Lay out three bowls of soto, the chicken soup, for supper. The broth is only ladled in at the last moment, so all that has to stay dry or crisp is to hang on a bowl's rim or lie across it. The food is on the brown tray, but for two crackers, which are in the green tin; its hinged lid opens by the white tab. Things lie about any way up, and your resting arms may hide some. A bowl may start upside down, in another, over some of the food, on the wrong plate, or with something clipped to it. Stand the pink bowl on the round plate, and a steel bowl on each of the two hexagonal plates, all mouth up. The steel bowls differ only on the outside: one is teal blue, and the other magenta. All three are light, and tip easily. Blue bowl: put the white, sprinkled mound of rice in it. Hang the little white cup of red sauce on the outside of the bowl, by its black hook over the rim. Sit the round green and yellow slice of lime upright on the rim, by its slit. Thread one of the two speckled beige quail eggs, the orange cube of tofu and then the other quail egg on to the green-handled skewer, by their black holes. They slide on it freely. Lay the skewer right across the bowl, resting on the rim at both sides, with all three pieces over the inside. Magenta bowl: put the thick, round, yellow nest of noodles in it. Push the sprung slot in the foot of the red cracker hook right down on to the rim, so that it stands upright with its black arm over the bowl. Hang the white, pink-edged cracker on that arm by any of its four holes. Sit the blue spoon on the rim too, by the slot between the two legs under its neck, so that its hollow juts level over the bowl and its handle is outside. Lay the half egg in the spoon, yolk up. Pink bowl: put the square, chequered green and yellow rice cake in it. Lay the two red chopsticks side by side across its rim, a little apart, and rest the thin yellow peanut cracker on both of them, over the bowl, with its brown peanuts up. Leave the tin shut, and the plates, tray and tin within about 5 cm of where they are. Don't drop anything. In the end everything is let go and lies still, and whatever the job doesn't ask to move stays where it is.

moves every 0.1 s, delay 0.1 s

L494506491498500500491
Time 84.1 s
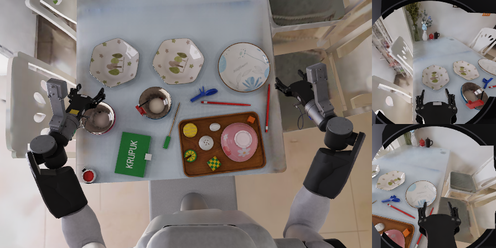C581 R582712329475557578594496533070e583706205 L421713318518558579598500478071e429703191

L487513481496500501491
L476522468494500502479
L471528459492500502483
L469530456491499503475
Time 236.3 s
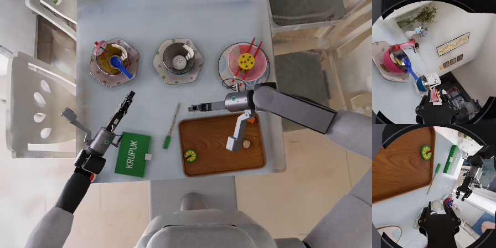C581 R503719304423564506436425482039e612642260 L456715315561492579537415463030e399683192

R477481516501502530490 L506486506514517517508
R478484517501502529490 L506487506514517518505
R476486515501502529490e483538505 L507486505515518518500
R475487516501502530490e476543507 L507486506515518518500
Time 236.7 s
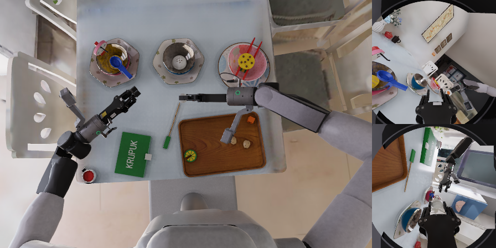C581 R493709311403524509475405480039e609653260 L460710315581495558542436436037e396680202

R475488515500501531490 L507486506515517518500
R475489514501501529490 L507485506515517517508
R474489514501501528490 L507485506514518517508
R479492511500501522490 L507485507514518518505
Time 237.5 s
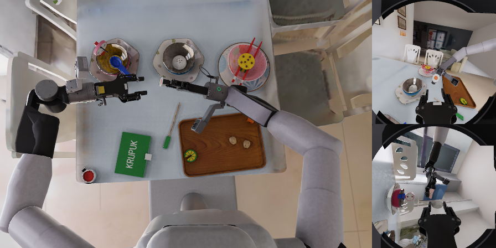C581 R479700319406467510530407478039e585675264 L467702317595530512516488402044e396672227

Re500508494 L510484505516518517506
R502500501 L509484505514517516500e497459532
L508486505514517517500e496449532
L502490505511513515500
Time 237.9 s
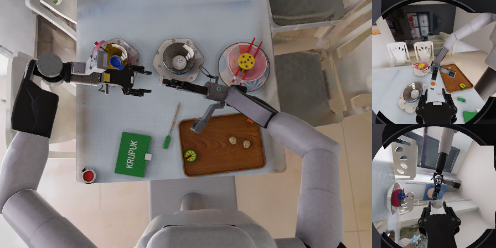C581 R479700320406467511531407478039e585677263 L471697318586550497490510401049e397661239

L501492504508509510500
L500496502504505505500
L500499500
hold
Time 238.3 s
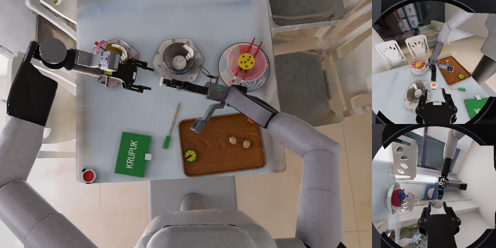C581 R479700320406467511530407478039e585677263 L471695319581558494481516403049e397653244

hold
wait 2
L508506501
L517511501501500501500
L518512499
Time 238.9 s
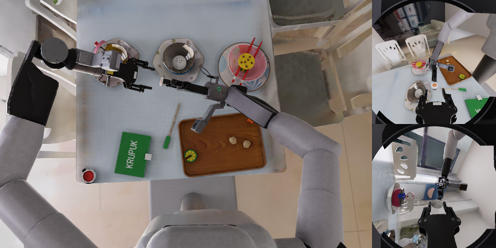C581 R479700320406467511530407478039e585677263 L474697320581559495482517403049e398652245

L514510497
L511510498e502494504
L511510498e501493505
L506506499500501501485
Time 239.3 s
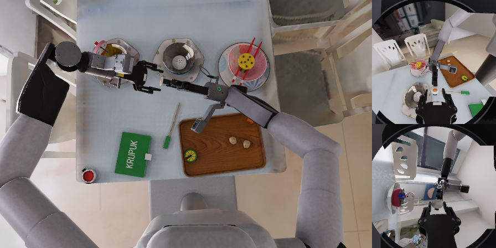C581 R479700320406467511530407478039e585677263 L479701319581559494481517403049e399653246

L503501499500500500485
L501500500500500500460
L500500500500500500464
L500500500500500500472e499493502
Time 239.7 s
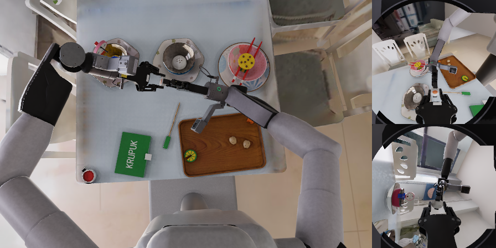C581 R479700320406467511530407478039e585677263 L480701319581559494481517403029e399651247

L500501500500500500472e499492502
L499500500500500500472
hold
R500500500501500500514
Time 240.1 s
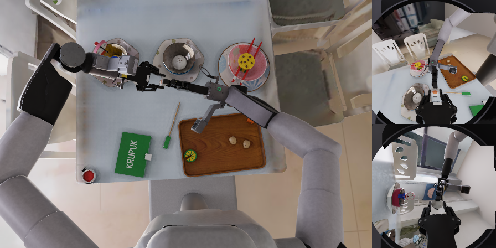C581 R479700320406467511530407478039e585677263 L480701319581558494481517403029e399650247

R500500500500500500514
R500500500500500500512
hold
R515506498
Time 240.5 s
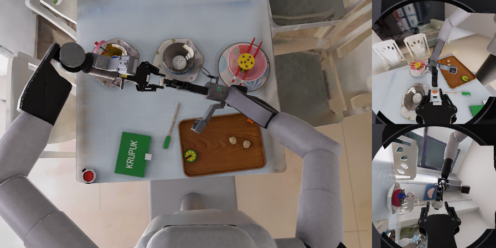C581 R479700319406467511530407478052e586677263 L480701319581558494481517403029e399650247

R531512496
R537516497
R533515497
R518509499e507507491
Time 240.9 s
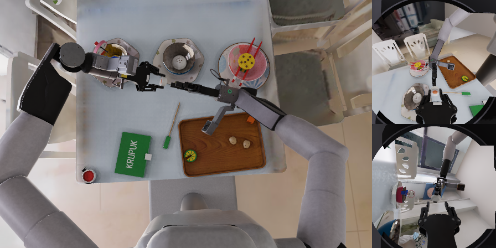C581 R492703318407466511531408477052e590677261 L480701319581558494481517403029e399650247

R506505500e502507494
R502500502
hold
hold
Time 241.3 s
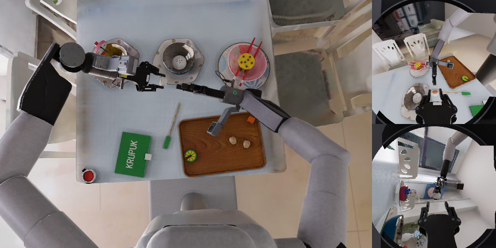C581 R493705318406467511530407478052e591678259 L480701319581558494481517403029e399649248

hold
L492503505502503507490
L483506510505506513490
L475505519508509519490
L468507523510510523490
L467507526511511524490
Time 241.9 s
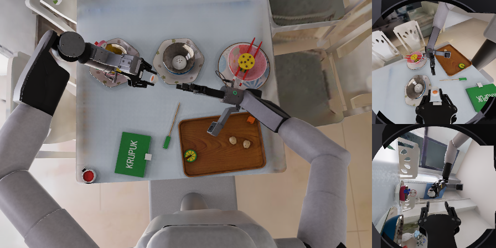C581 R493705318406467511530407478052e591678259 L468705325562578493465519408029e403644253

L466509524510511525490e519472519
L466513524510511525490e519472518
L464515525511512527490
L464518524510512526490
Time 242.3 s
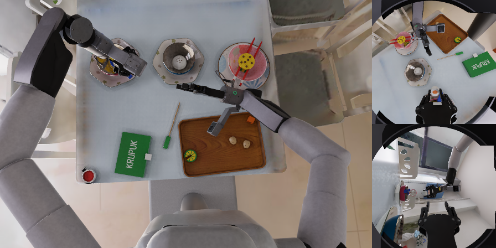C581 R493705318406467511530407478052e591678259 L452711335527596499443515419029e410636259

L467521523510512525490
L467523522510511525490
L469523521509511524490e517492510
L477518516506508518490e515492509
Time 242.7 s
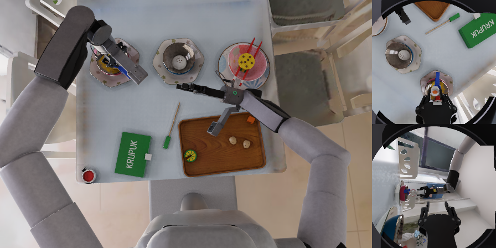C581 R493705318406467511530407478052e591678259 L438720345493599512428503431029e416633263

L482512511504506514490
L491506506503503507490
L498502501
hold
